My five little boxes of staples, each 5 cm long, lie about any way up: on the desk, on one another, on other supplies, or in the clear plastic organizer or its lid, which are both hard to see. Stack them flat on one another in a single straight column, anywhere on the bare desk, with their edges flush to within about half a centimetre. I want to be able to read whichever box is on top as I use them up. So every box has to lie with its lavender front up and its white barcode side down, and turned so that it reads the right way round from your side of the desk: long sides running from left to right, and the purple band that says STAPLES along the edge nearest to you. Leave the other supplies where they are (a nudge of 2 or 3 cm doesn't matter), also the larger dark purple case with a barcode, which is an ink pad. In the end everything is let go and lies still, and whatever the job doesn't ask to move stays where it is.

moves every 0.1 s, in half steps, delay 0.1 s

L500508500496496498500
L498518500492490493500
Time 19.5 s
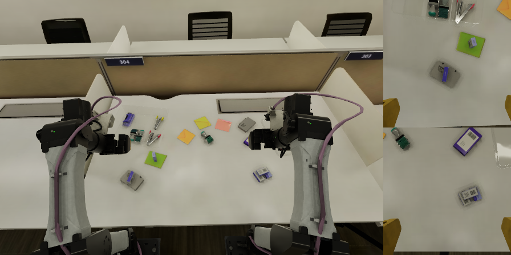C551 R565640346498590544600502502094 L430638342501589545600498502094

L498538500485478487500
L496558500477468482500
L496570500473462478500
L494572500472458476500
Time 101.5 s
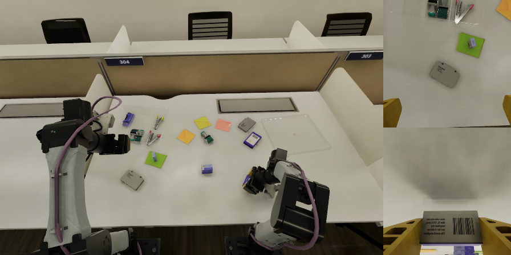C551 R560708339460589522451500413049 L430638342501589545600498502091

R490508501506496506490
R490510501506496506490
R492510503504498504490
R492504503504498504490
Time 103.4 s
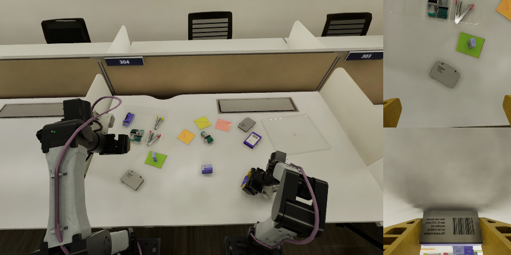C551 R559711340457587524452500412049 L430638342501589545600498502091

R496496498
R496498498
R496498498
R496498496
R496498498
R496498498
R496498498
R496498498
R496496498
R496498496
R498500496
R498500496500500500532
R498500496500500500532
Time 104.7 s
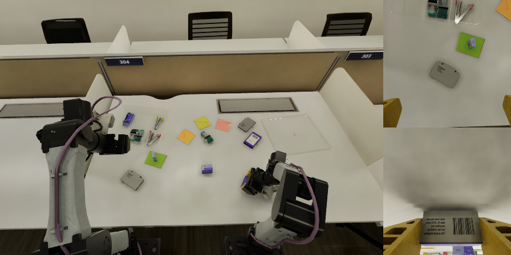C551 R558711340457587524452500412051 L430638342501589545600498502091

R498500498500500500528
hold
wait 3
R500480500498496496500
R500462500495492490500
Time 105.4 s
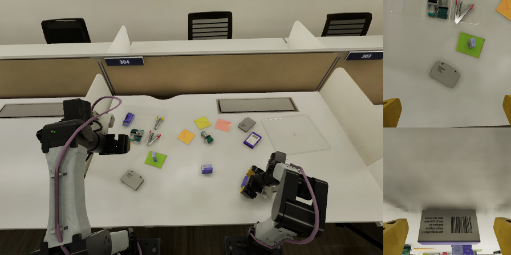C551 R558711339456587524452500412080 L430638342501589545600498502091

R500436500489484479500
R502416504486476467500
R504432496481472461500
R507456484475474458500
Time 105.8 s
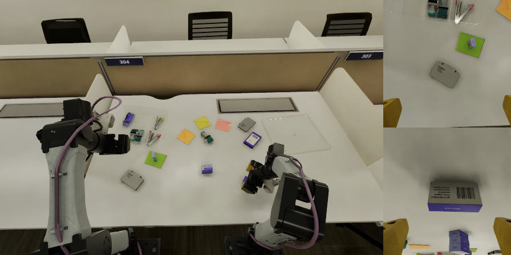C551 R557702342462591519460502409080 L430638342501589545600498502091

R510486473469474456500
R512498473469474454500
R515502481469472452500
R519500485471472452500
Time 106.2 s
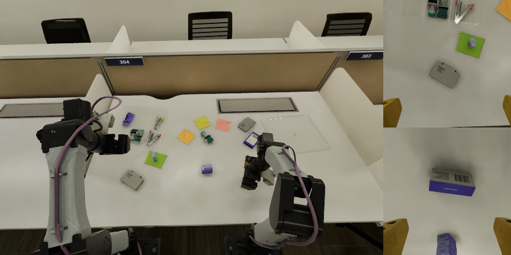C551 R555699341477597504474498404080 L430638342501589545600498502091

R521498489486434465500
R523496490497396480500
R521496489503362490500
R517496493506344496500
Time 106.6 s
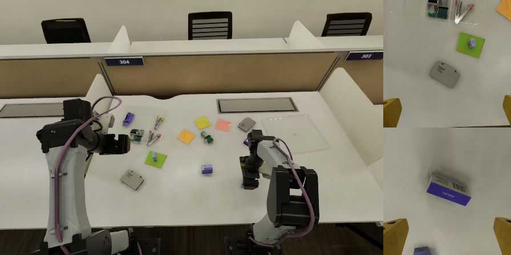C551 R556699340490599494506494400080 L430638342501589545600498502091

R514494499508334501500
R512494501508330505500
R510494501508326505500
R510494503508326505500
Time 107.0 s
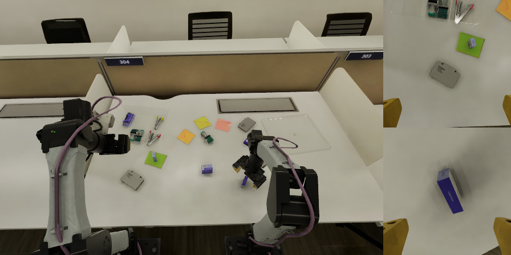C551 R556699339492599493573501432080 L430638342501589545600498502091

R508494505510326507500
R508494505510324507500
R506494506510324507500
R506494506510324507500
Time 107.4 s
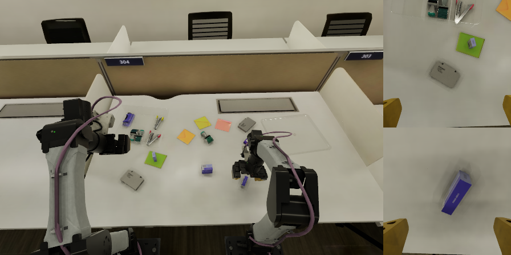C551 R557699338493599492600507507080 L430638342501589545600498502091

R504496506498362496500
R504498506487402481500
R504504506482432469500
R508510505479452462500
